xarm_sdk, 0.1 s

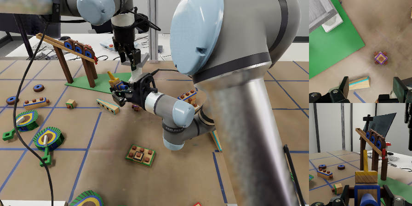R 485 126 178, 61 79 -11, 80 -61 3, 53. L 559 85 235, 15 2 -99, -72 -68 -13, 68. Camera -67 -31 587, 74 2 -67, 2 -100 -1
right.set_servo_cartesian([485.5, 125.7, 177.9, 164.1, -83.7, 68.5])
right.set_gripper_position(519)
left.set_servo_cartesian([558.8, 85.5, 234.9, -172.6, -5.1, -47.4])
left.set_gripper_position(658)

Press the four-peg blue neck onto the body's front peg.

right.set_servo_cartesian([485.2, 125.9, 178.1, 164.2, -83.7, 68.4])
right.set_gripper_position(136)
left.set_servo_cartesian([560.0, 88.7, 233.5, -172.7, -5.0, -47.5])
left.set_gripper_position(656)
